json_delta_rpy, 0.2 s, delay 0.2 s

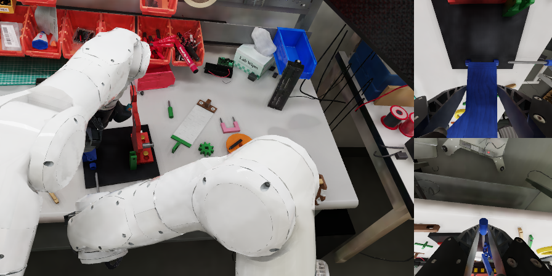R 354 101 41, 48 13 -87, -27 96 0, 13. L 508 172 97, -9 32 -94, -96 -28 0, 52. Camera -15 -8 858, 60 -15 -79, 0 -98 18

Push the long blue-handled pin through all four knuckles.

{"right": {"position": {"x": 0.9, "y": 2.4, "z": -5.9}, "rotation": {"roll": 0.2, "pitch": 0.1, "yaw": 0.0}, "grip": 0.00}, "left": {"grip": 0.13}}
